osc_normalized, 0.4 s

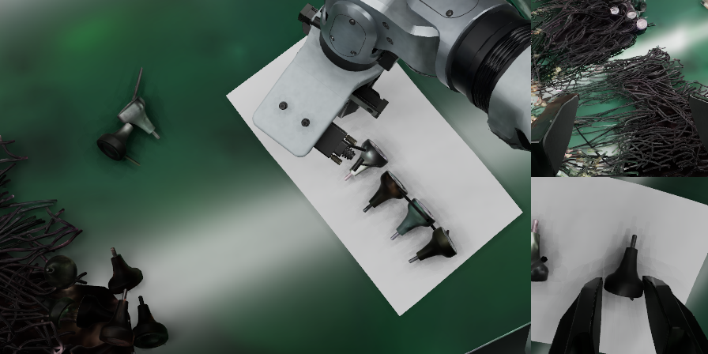R 293 -154 20, -11 15 -98, 84 55 -1, 27. L 221 288 191, 77 -29 -57, -34 -94 2, 82. Camera 150 -43 717, 13 -6 -99, -30 -95 2

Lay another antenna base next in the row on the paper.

[0.000, 0.001, 0.000, 0.000, -0.001, 0.000, 0.62, 0.000, 0.000, 0.000, 0.000, 0.000, 0.000, -1.00]
